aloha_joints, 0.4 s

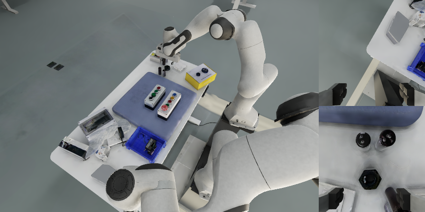R joints -20 39 5 -103 -5 142 -60, 630 -418 77, 0 1 -100, 100 5 0, 75. L joints 22 -31 27 -155 17 126 51, 237 533 283, 0 0 -100, 51 -86 0, 76. Camera 116 553 995, 30 -49 -82, -86 -52 0
[0.391, -0.534, 0.479, -2.704, 0.294, 2.203, 0.894, 0.97, -0.348, 0.686, 0.082, -1.800, -0.081, 2.483, -1.043, 0.97]

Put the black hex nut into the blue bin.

[0.391, -0.534, 0.479, -2.704, 0.294, 2.203, 0.894, 1.00, -0.344, 0.765, 0.077, -1.764, -0.088, 2.523, -1.058, 0.96]
